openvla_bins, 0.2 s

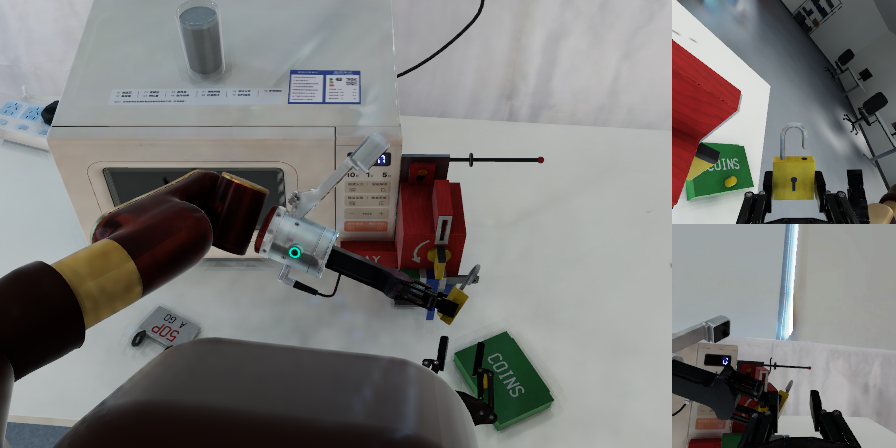R 134 136 839, 19 -96 20, 96 14 -24, 31. L 126 93 911, 92 39 -2, -4 6 -100, 40. Camera 939, 0 -63 -78

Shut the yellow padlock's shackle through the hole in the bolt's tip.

128 128 128 128 128 128 107 130 125 117 110 135 107 0
